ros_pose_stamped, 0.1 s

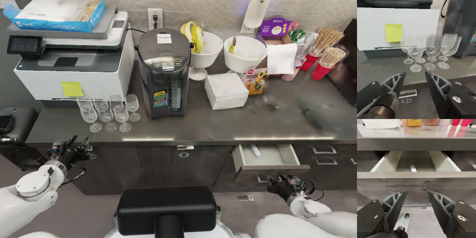R 318 -472 -77, 81 -2 -58, -3 -100 0, 44. L 432 338 72, 93 -14 -35, -15 -99 0, 44. Camera -5 1 756, 61 -6 -79, -5 -100 4
right_pose: {position: {x: 0.3178, y: -0.4720, z: -0.0769}, orientation: {x: 0.889, y: -0.011, z: 0.458, w: 0.007}}
right_gripper: {position: 0.0435}
left_pose: {position: {x: 0.4319, y: 0.3384, z: 0.0716}, orientation: {x: 0.818, y: -0.064, z: 0.569, w: 0.044}}
left_gripper: {position: 0.0436}

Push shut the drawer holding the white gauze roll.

right_pose: {position: {x: 0.3449, y: -0.4739, z: -0.0805}, orientation: {x: 0.891, y: -0.011, z: 0.454, w: 0.008}}
right_gripper: {position: 0.0438}
left_pose: {position: {x: 0.4320, y: 0.3386, z: 0.0716}, orientation: {x: 0.818, y: -0.064, z: 0.569, w: 0.044}}
